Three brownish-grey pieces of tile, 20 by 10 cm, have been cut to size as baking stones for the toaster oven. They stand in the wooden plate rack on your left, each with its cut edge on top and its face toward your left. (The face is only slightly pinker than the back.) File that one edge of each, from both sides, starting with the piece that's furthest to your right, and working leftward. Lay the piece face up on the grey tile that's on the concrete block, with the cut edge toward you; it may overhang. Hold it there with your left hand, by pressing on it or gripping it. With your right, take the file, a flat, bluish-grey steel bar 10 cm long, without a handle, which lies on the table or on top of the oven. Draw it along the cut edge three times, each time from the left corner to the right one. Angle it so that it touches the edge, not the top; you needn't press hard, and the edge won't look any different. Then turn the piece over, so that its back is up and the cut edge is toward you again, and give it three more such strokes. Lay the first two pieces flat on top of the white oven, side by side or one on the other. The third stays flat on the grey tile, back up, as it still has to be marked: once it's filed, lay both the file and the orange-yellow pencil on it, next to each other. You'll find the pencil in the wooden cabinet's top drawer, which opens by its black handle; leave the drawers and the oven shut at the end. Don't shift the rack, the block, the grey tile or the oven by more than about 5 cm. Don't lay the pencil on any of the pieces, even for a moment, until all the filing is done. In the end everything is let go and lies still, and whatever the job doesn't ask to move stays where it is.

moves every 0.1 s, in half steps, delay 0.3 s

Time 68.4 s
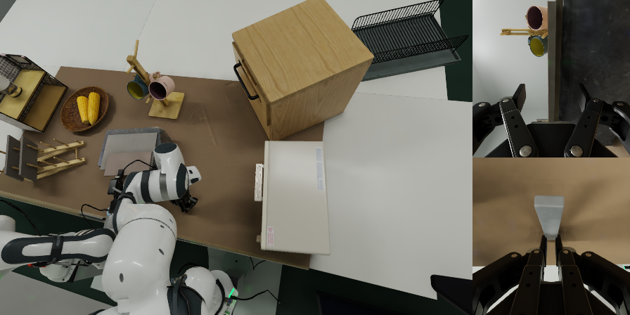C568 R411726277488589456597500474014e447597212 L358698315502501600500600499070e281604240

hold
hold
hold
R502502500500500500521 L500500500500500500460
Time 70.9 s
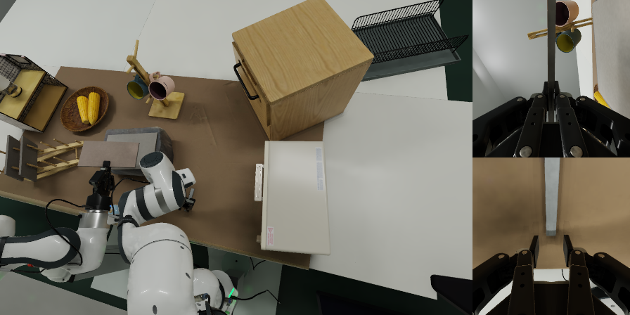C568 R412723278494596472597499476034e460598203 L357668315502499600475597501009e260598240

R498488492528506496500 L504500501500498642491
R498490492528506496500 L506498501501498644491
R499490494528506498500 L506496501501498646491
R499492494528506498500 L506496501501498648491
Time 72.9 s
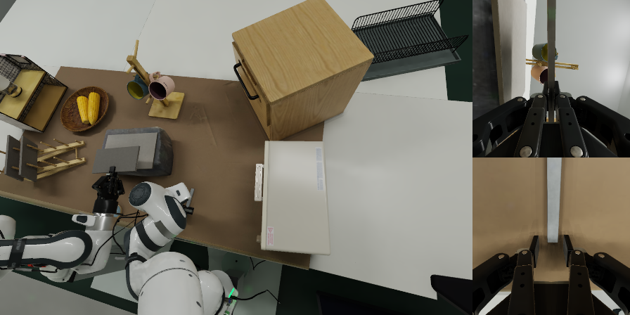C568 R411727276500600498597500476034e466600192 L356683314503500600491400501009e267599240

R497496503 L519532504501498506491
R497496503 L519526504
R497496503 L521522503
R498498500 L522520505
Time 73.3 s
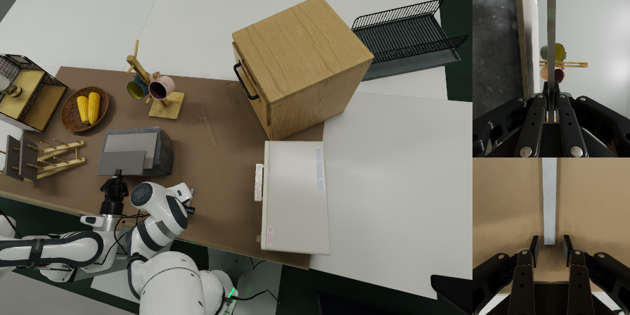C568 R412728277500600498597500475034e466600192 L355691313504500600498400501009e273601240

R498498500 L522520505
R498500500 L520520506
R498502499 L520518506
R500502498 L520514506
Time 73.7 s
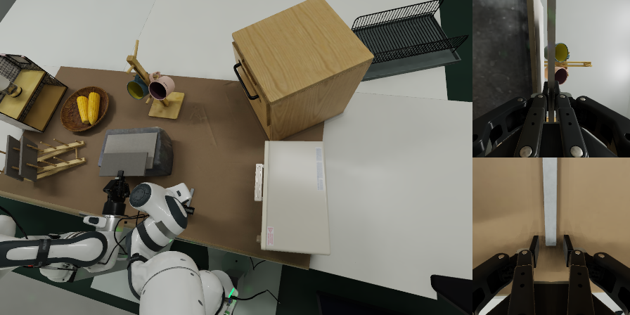C568 R412728277500600500597499474034e466600192 L355694313504501600500400501009e275602240

L520508506
L520504506
L520502506
L519502504
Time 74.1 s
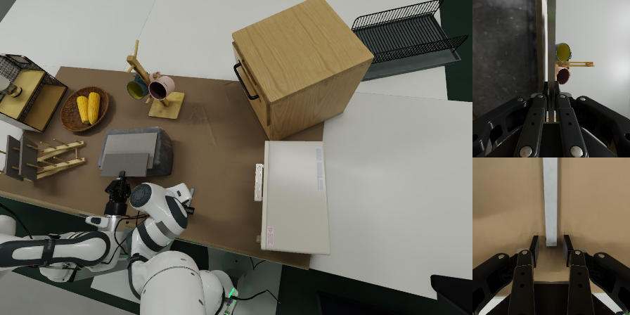C568 R411728277500600500596500474034e466600192 L355696313504501600500400501009e277602240

L519502504
L515502505
L511502504
L504502501
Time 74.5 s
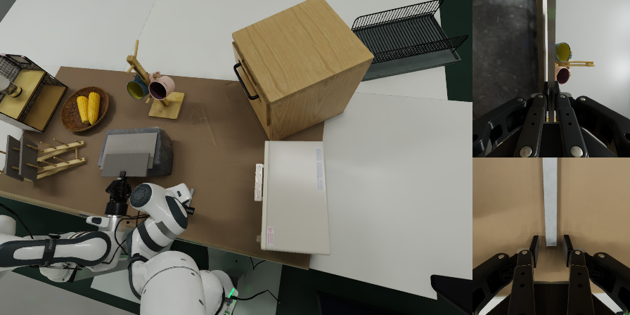C568 R412728277500600500596500474034e466600192 L356696313504501600499400501009e278603240

hold
L496498499
L494498499
L494498499
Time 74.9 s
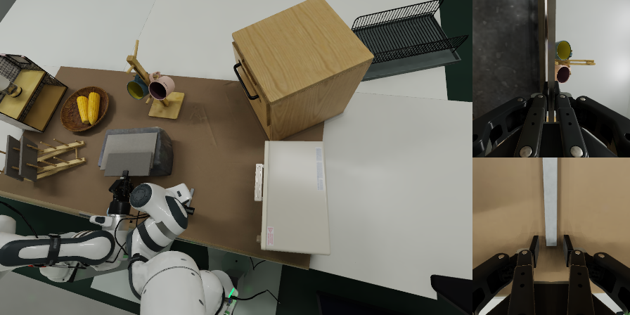C568 R411728277500600500596500474034e466600192 L359697314503500600499400500009e280604240

L494498499
L496498499
L496498499
L496498499
L496498499
L496498499
L498498499
L498498499
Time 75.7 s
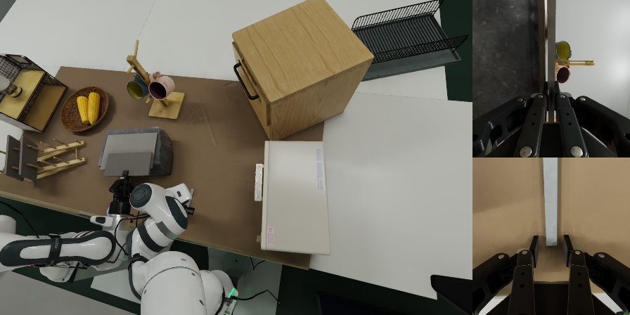C568 R411728277500600500596500474034e467600192 L358697314503500600499400500009e281604240

R500498500500498500466 L498496499500502502540
R500498500500498500466 L498496499500502502540
R500498500500498500466 L498498499500502502540
R500498500500500500483 L498500499500502502540
R500498500500500500487 L498504499499502502538
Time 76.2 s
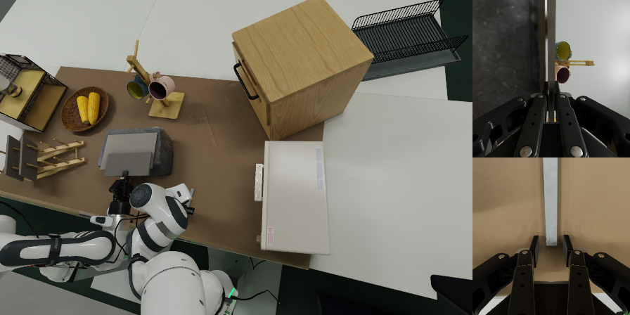C568 R411728277500600500596500474026e467600192 L358697314502500600499400500014e281604240

R500498500500500500487 L498506500499502502526
R500484500500500500487 L499504469496502499513
R500472500 L501502440493502496500
R502466500 L500500428490500494500
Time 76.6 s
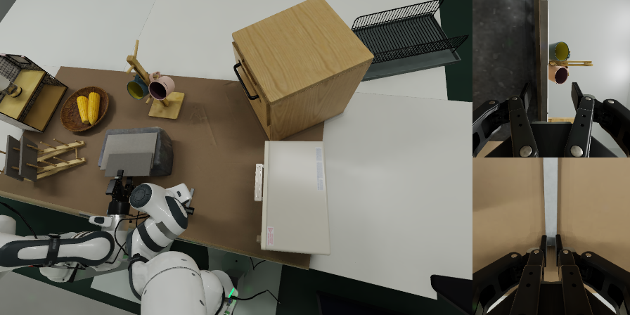C568 R411728277500600500596500474014e467601192 L358696314502499600499400499063e280603239

R504452499 L499490441482500484500
R506442501 L496482464471498474500
R507434503 L493476489463494465500
R507430503 L494476501456494461500
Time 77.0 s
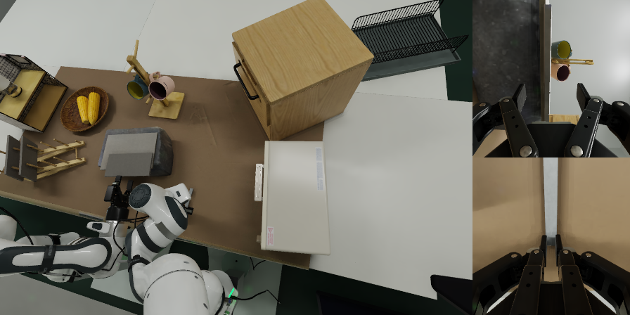C568 R411726277498600500597502474014e469601190 L358696307503502600497400502070e278603238

R506430501 L496476507456492459500
R504430499 L494478510454490459500
R501430498 L496484509454486461500
R501430496e520514481 L498486509456486461500
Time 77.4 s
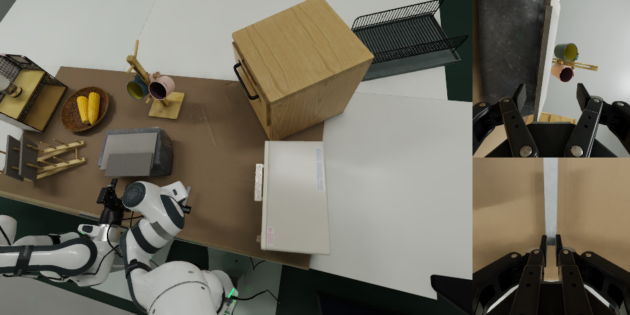C568 R411718277499600501597501475014e473604186 L358692304503516599483403516070e268600238

R501430496e517512486 L500488510456484463500
R499430496 L505488513456482463500
R496430499496502499490 L508488517456480463500
R495432503 L512488518458478462500
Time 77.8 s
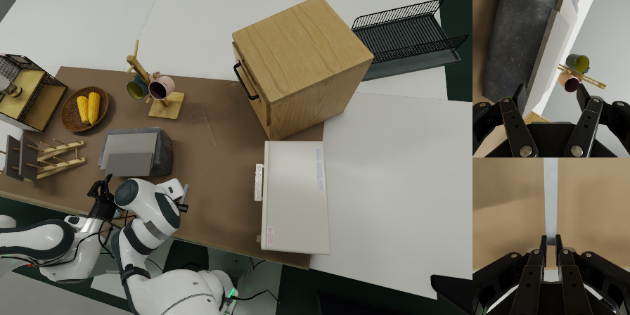C568 R412710278499600502597501475014e477607182 L356688305501536593465413534070e256598240

R494434512495498497490 L515488521459476464500
R496438519493496497490 L516490523459476466500
R497446530493492497490 L516492525460474468500
R496452538493490497490 L517492527460474470500
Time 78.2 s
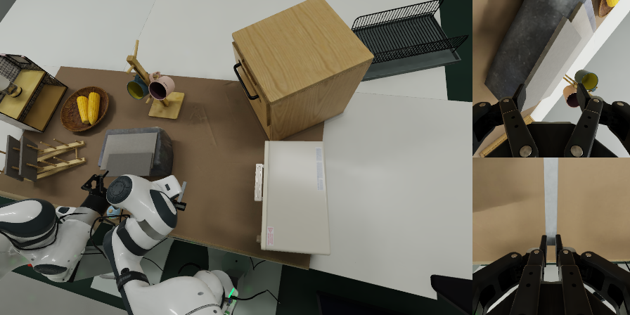C568 R413701279499600503597502475014e480609180 L355687307500555583446429546070e248597242

R498464546493488497490 L517492529461474472500
R498472552491488496490 L517492531461474474500
R499478556491488496490 L516492535461474474500
R499480558491488496490 L517492537461472474500
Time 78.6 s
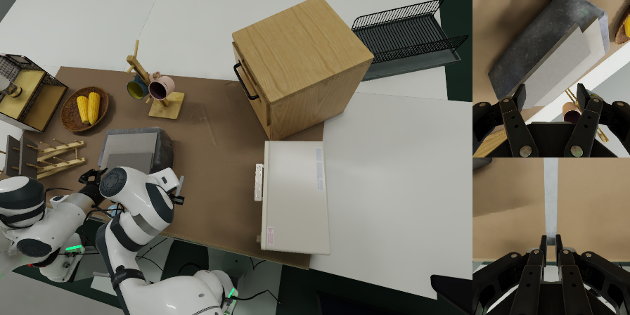C568 R414694283499600504598502478014e480609181 L354687309499571570430449550070e244597243

R499480558491488496490 L515492540462470476500
R498480560491488496490 L516492542464470478500
R494480561493488496490 L518494543465468481500
R490480562495486495490 L519496545465466483500
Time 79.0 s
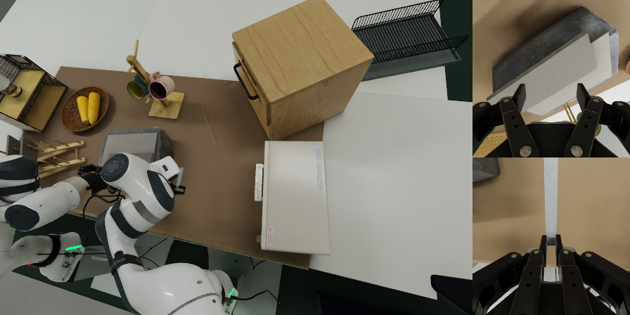C568 R415691291498600503599502485014e477606187 L354687312500586551416472546070e243598245

R476484555499486496490 L521498546466464487500
R462488550503486495490 L520500549465464492500
R448494531507488496490 L518500551466462496500
R440500514510492498490 L516498552465462498500
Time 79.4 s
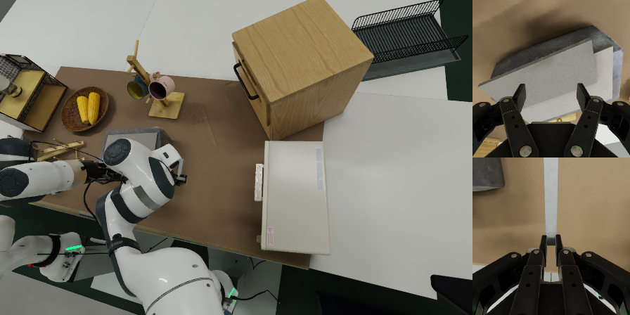C568 R416690298499600503600502490014e474604192 L353687315502594535408488537070e243598247

R440504498512494497490 L516500552466462502500
R441508485514498497490 L515504554466462504500
R443512476514500497490 L516524550475470506500
R444512470514502499490 L516542543483478506500
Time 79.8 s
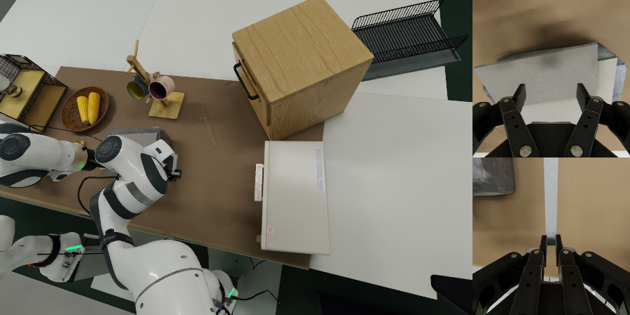C568 R411689301499600506600501496014e471602195 L353687318503599515402500520070e249598249

R447510467514504499490 L518548535491486506500
R451510464515504501490 L517546527497492507500
R453510464515504501490 L517534527501494504500
R453510466515504501490 L517524529
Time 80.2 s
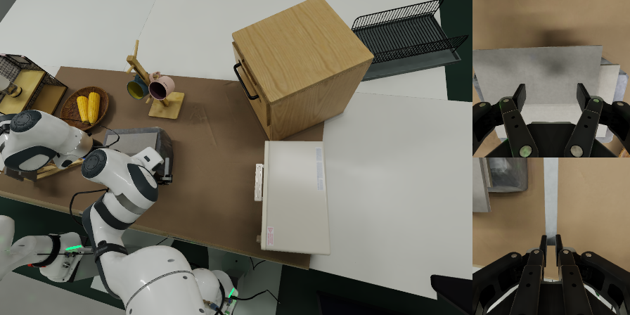C568 R403691298501599512600500498014e471602194 L352691322502600500400502506070e256598251

R457508467515504501490 L517518531
R463508472515504501490 L515516531
R470506476512504499490 L515516529
R480504484508504500490 L515514529
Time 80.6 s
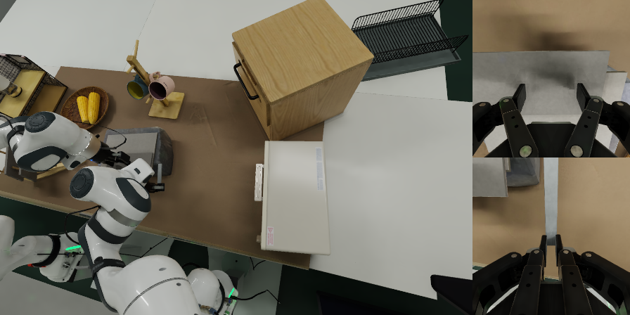C568 R396693293501598518600500498014e472603192 L352696321499600498400499504070e261599251

R483502490508504500490 L515514527
R484502491508504500490 L513514528
R484502491508504500490 L513514528
R481504490508504500490 L513514528
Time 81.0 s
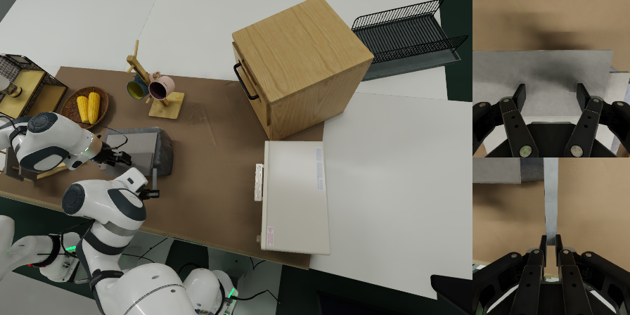C568 R392694289501598522600500498014e472603190 L353697321499600498400499504070e262599251

R481504490508504500490 L512516526
R483504490506504501490 L512516526
R488502494504504501490 L512514526
R493500497 L510512526
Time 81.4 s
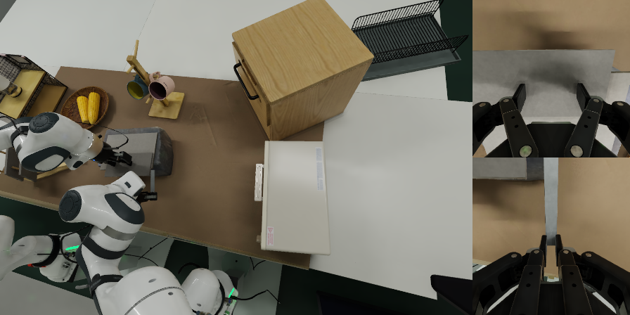C568 R390694288501597524600500498014e472603190 L353698322499600498400499504070e262599251

R496498501 L510510526
R496498501 L510510526
R496500501 L510510526
R496500501 L509510522
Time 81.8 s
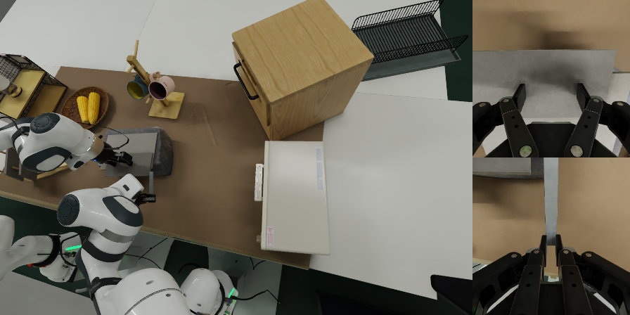C568 R388695287500597525600500498014e472603189 L353698322499600498400499504070e262599251

R496500499 L508510519
L508510517
L508510517
L506510515
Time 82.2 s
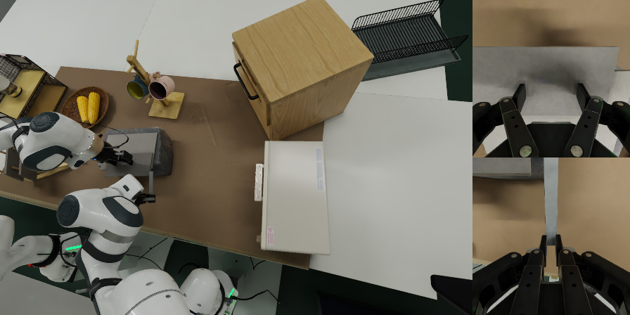C568 R388694287500597526600500497014e472603189 L353698323500600498400500503070e263599251

L505510513
L505510511
L504510509
L504510509
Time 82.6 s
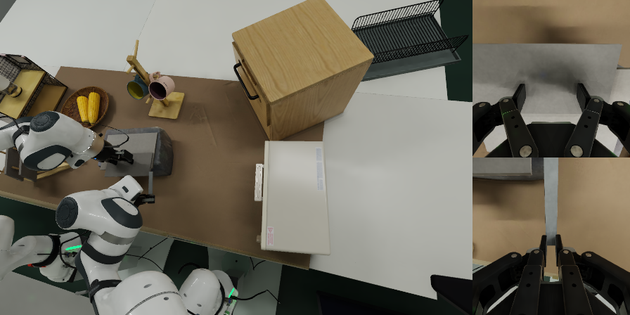C568 R388694286500596526600500496014e472603188 L354698324500600499400500503071e263599251

L504510509
L504510509
L504510509
L504510509
L504510509
L504510509
L504510509
L504510509
L504510509
R470502503 L504510509
R439504504 L504510509
R422504502 L504510509
R404504502500500498490 L504510509
R394502504 L504510509
R390502505500502498490 L504510509
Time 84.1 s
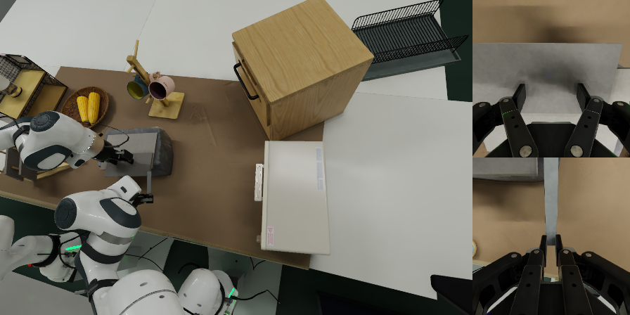C568 R385695287500596527600501497014e469602190 L354698324500600499400500503071e263599251

R413500506 L504510509
R414504508503502497490 L504510509
R412504508508502498490 L504510509
R400506505510502500490 L504510509
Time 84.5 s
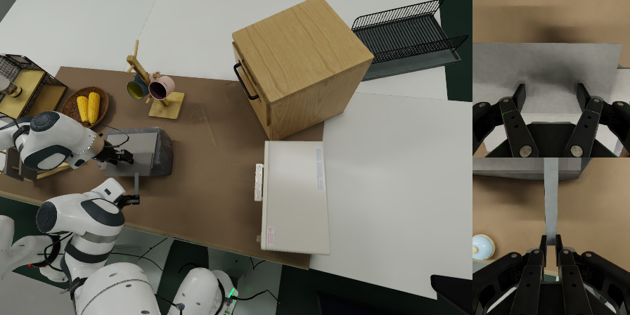C568 R370696287500596529600501498014e459598196 L354698324500600499400500503071e263599251

R419504504510502498490 L504510509
R418508509514502499490 L504510509
R415512516520502497490 L504510509
R407516515524502498490 L504510509
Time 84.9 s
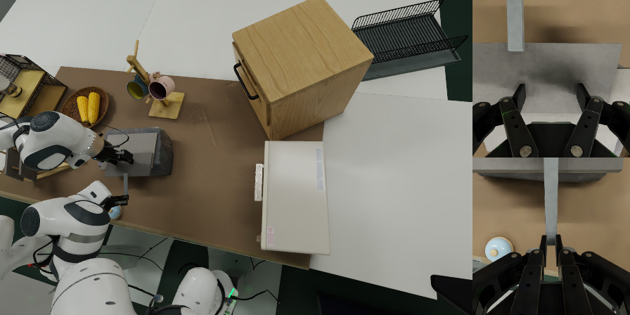C568 R359697287500595532600501497014e450596199 L354698324500600499400500503071e263599251

R421514512520502497490 L504510509
R418520517522502497490 L504510509
R415522524524502498490 L504510509
R420520525524500498490 L504510509
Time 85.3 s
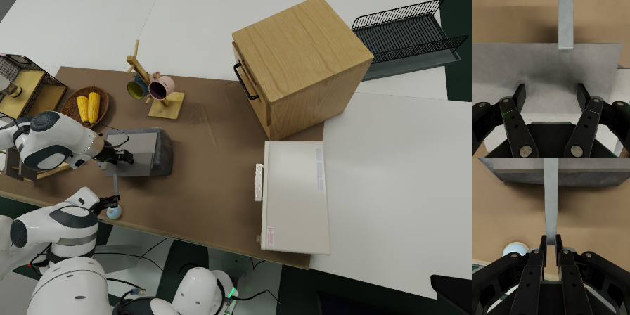C568 R348700287501591541600501497014e440595202 L354698324500600499400500503071e263599251

R434518524516500498490 L504510509
R450512522510502500490 L504510509
R468504522506502501490 L504510509
R480498519 L504510509
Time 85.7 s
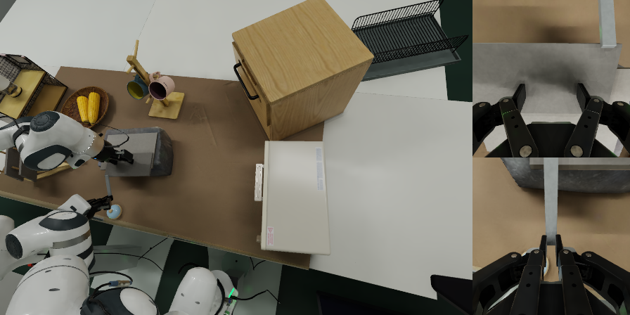C568 R337705289501586550600500497014e429596205 L354698324500600499400500503071e263599251

R504494516500500502490 L504510509
R524494513498500500490 L504510509
R548494511494500501490 L504510509
R569494506490500500490 L504510509
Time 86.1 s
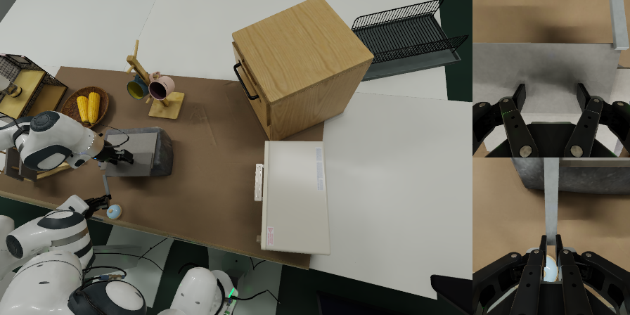C568 R334708291502585552600499497014e424597207 L354698324500600499400500503071e263599251

R586492500488498501490 L504510509
R597488494484498502490 L502510508
R598486488484498502490 L501510506
R597486484482498502490 L501510506
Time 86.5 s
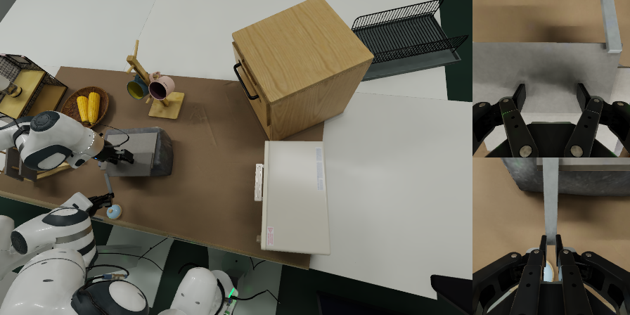C568 R339708293503586550600499496014e426596206 L354698324501600499400501503071e263599252

R594486480482498504490 L501510506
R592486481482498504490 L501510506
R592488479484496502490 L501510506
R592488479484496502490 L501510506
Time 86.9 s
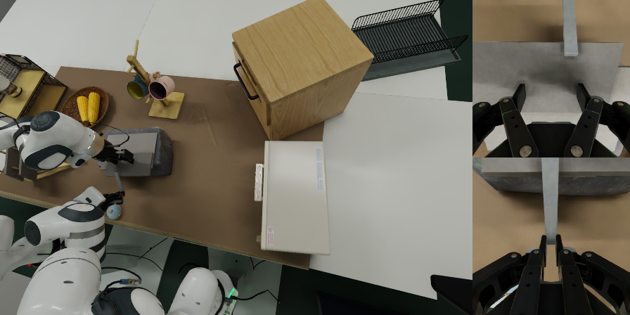C568 R350708294503589545600499495014e433595205 L354698324501600499400501503071e264600252

R591488477482496502490 L501510506
R591488477482498502490 L501510506
R593488476482498500490 L501510506
R593490474482498500490 L501510506
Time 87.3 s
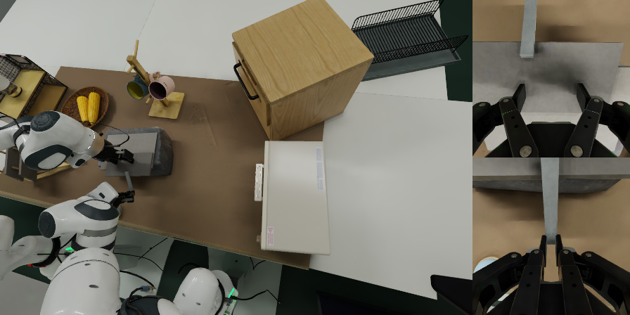C568 R361707293502592539600500496014e442595202 L354698324501600499400501503071e264600252

R592490472482496500490 L501510506
R590492473482496502490 L501510506
R586492474482496502490 L501510506
R576494474484496502490 L501510506
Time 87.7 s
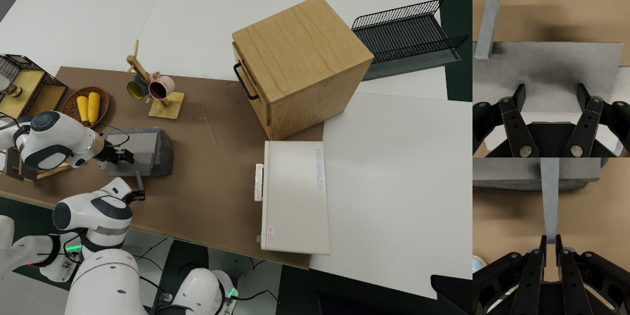C568 R373707293502594534600499495014e451596199 L354698324501600499400501502071e264600252

R564494473484496502490 L501510506
R543494474488496501490 L501510506
R530476462490496502490 L501510506
R524456453492496502490 L501510506
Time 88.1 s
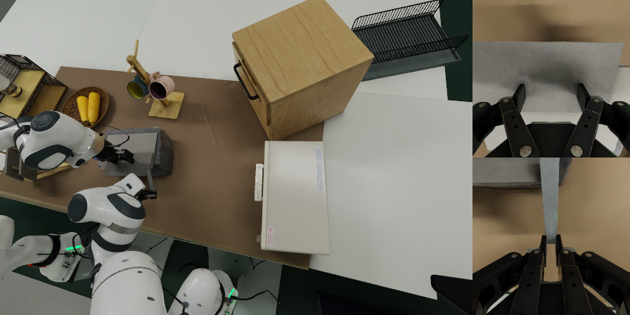C568 R384706293502596528600499495014e459598196 L354698324501600499400501502071e264600252

R519460457492496502490 L501510506
R514468462494496501490 L501510506
R511482469494496501490 L501510506
R510492473494496499490 L501510506
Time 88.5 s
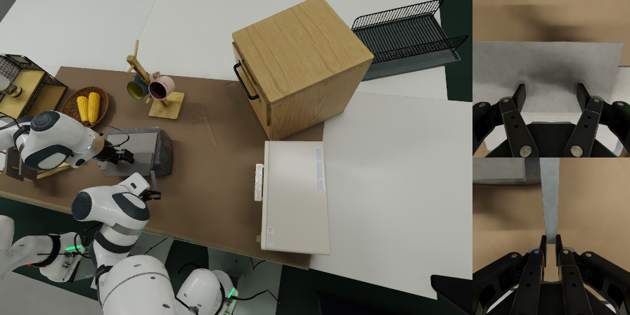C568 R388704291502596526600499495014e464599194 L354698324501600499400501502071e264600252

R509496477494496499490 L501510506
R510498479494496499490 L501510506
R507496484 L501510506
R506496488 L501510506
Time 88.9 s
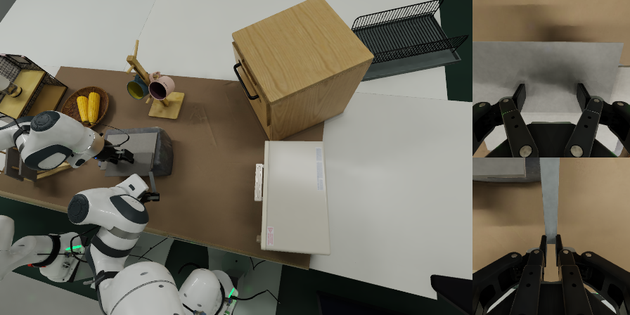C568 R389701289501597526600500496014e468601191 L354698324501600499400501502071e264600252

R503496493 L501510506
L501510506
L501510506
L501510506
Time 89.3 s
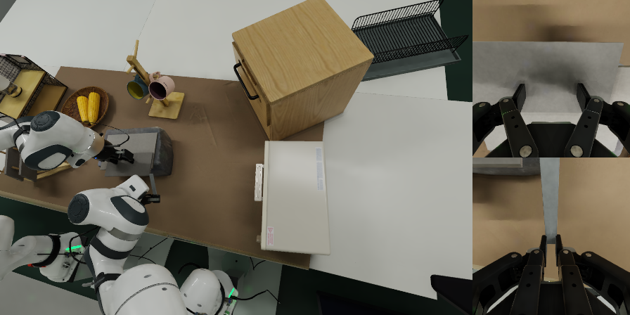C568 R389701287501597524600500497014e469602190 L354698324501600499400501502071e264600252

L501510506
L501510506
L501510506
L501510506
L501510506
L501510506
L501510506
R470506505 L501510506
R440508508 L501510506
R412510510500502500490 L501510506
R417508515 L501510506
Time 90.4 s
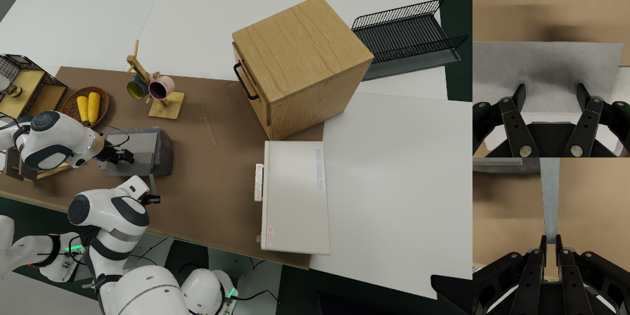C568 R389701286500597524600500497014e469602190 L354698324501600499400501502071e264600252

R408506519 L501510506
R402504521 L501510506
R390502521504504501490 L501510506
R408500519504504501490 L501510506
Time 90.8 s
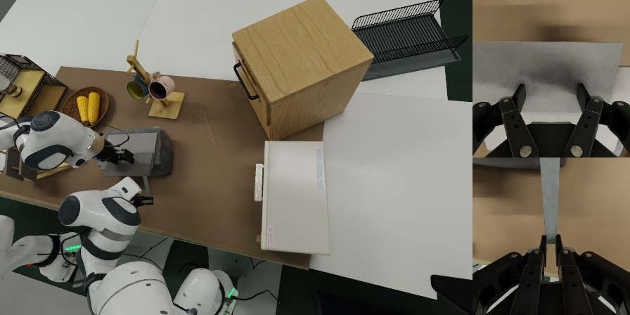C568 R382702285501597522600500498014e464599194 L354698324501600499400501502071e264600252

R406504522510504500490 L501510506
R403506523515504501490 L501510506
R392508521517504502490 L501510506
R410506521515504501490 L501510506
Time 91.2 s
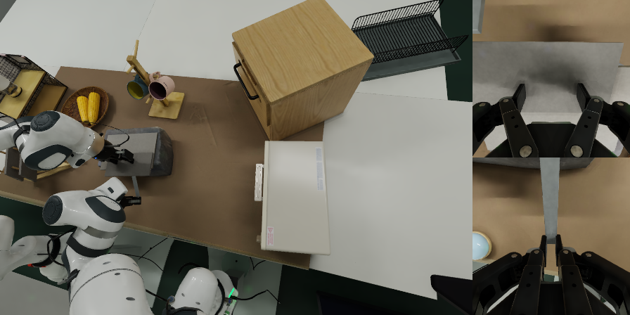C568 R368703286501597523600499498014e453596199 L354698324501600499400501502071e264600252

R409510525518504500490 L501510506
R407512532525504500490 L501510506
R398516536531502501490 L501510506
R411514531527502502490 L501510506
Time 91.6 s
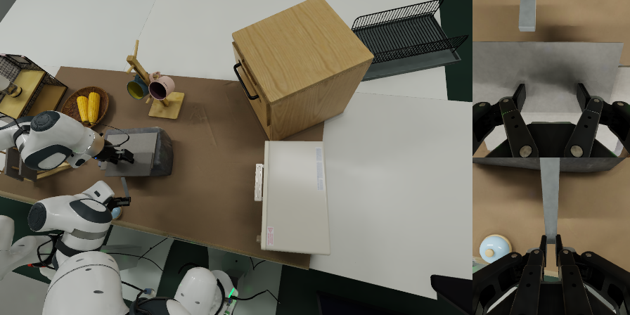C568 R358704286501596527600499498014e444595202 L354698324501600499400501502071e264600252

R409520533527502502490 L501510506
R407520540527502502490 L501510506
R409518542527502502490 L501510506
R421516539521500503490 L501510506
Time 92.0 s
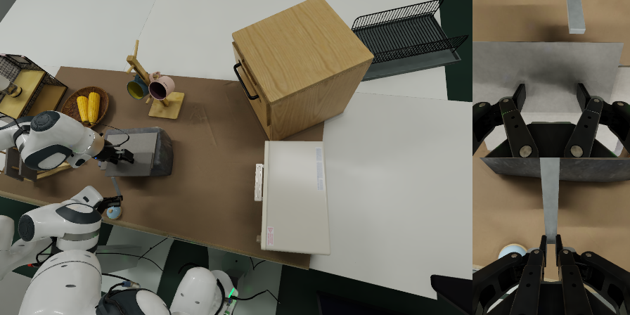C568 R347707289503593538600498497014e434595205 L354698324501600499400501502071e264600252

R434512534515500505490 L501510506
R456506531509500504490 L501510506
R469500526507500504490 L501510506
R493496522505500505490 L501510506
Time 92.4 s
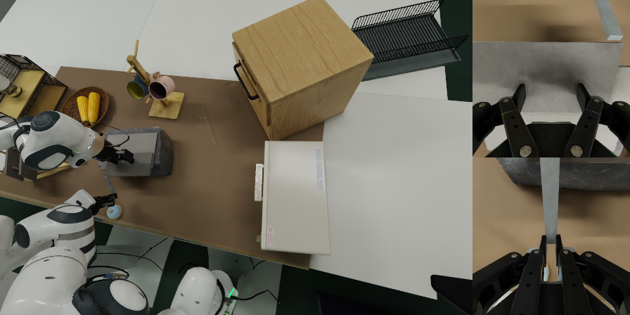C568 R337711292504588546600498497014e424597208 L354698324501600499400501502071e264600252

R515494519501500506490 L501510506
R539492518497500507490 L501510506
R560492513493500506490 L501510504
R575490505489498507490 L501510504
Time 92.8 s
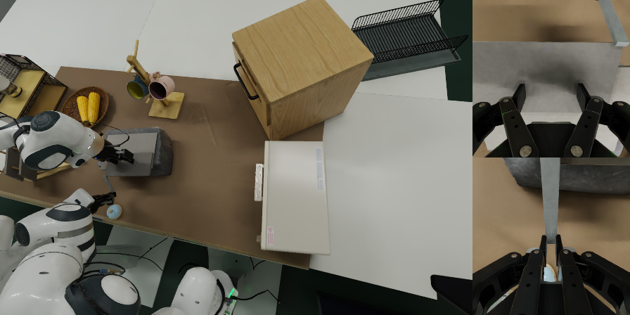C568 R335713294504588547600497497014e420598209 L354698324501600499400501502071e264600252

R583488497489498507490 L501510504
R585486493487498507490 L501510504
R583486487488498509490 L501510504
R579486486488496509490 L501510504
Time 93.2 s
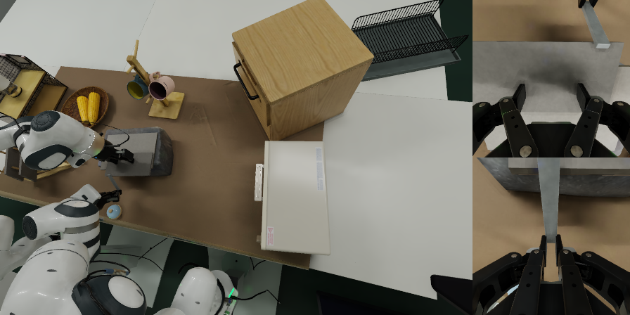C568 R342713297505589544600496495014e423597209 L354698324501600499400501502071e264600252

R579486486488496509490 L501510504
R576488484488496509490 L501510504
R576488484487496507490 L501510504
R576488484487498507490 L501510504
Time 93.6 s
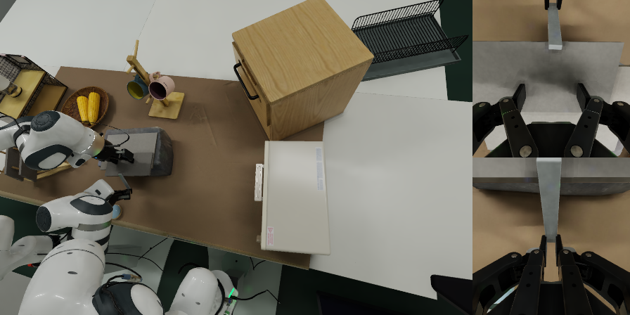C568 R355713297505592538600496495014e432596207 L354698324501600500400501502071e264600252

R578488484487498507490 L501510504
R580488483487498505490 L501510504
R582488481487498505490 L501510504
R582488481487498505490 L501510504
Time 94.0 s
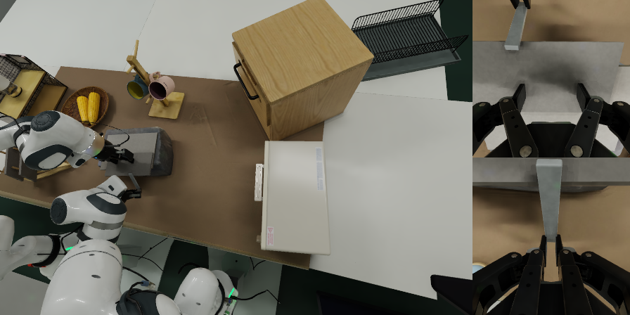C568 R366712296504595533600498496014e440595205 L354698325501600500400501502071e264600252

R580490481487498505490 L500510502
R574490483487498505490 L500510502
R566490483489498505490 L500510502
R554492483491498504490 L500510502
